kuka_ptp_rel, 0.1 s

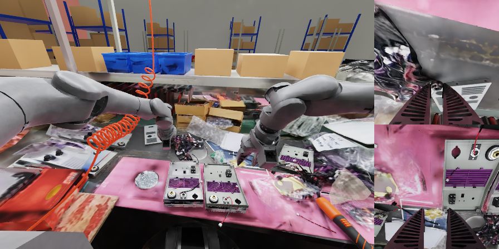R joints 14 -73 -104 -129 -32 25 70, 249 -226 126, 39 -2 -92, 6 100 0, 53. L joints -8 17 124 -58 38 -15 -36, 533 136 43, 62 5 -78, -8 100 0, 27. Base. Camera -242 26 557, 89 -1 -46, 0 -100 0

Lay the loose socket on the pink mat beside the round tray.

R: GRIP(53.8)
L: PTP_REL {A1 -2.16, A2 3.13, A3 -0.21, A4 -7.54, A5 -1.05, A6 3.15, A7 -4.17}
L: GRIP(11.9)
